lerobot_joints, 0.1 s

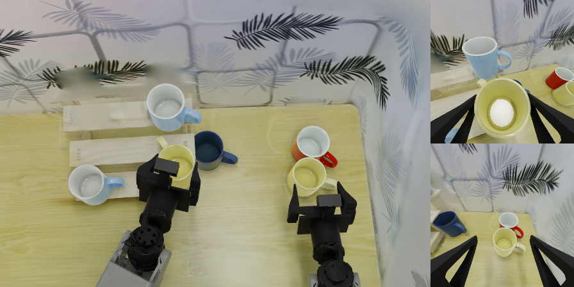R joints 32 -4 -3 125 -3 -27 0, 436 -258 206, 92 -2 -40, -1 -100 3, 89. L joints -12 13 -24 -121 13 42 -15, 498 38 239, 85 -25 -47, -29 -96 0, 81. Camera 252 -27 1292, 26 -2 -96, -5 -100 0
{"right_j1.pos": 31.8, "right_j2.pos": -4.0, "right_j3.pos": -3.1, "right_j4.pos": 125.1, "right_j5.pos": -3.1, "right_j6.pos": -26.9, "right_j7.pos": 0.4, "right_grip.pos": 99, "left_j1.pos": -12.1, "left_j2.pos": 12.7, "left_j3.pos": -24.2, "left_j4.pos": -121.0, "left_j5.pos": 13.2, "left_j6.pos": 41.9, "left_j7.pos": -15.0, "left_grip.pos": 90}

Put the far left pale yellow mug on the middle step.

{"right_j1.pos": 31.8, "right_j2.pos": -4.0, "right_j3.pos": -3.1, "right_j4.pos": 125.1, "right_j5.pos": -3.1, "right_j6.pos": -26.9, "right_j7.pos": 0.4, "right_grip.pos": 99, "left_j1.pos": -13.7, "left_j2.pos": 10.7, "left_j3.pos": -21.6, "left_j4.pos": -122.5, "left_j5.pos": 13.7, "left_j6.pos": 41.6, "left_j7.pos": -19.6, "left_grip.pos": 72}
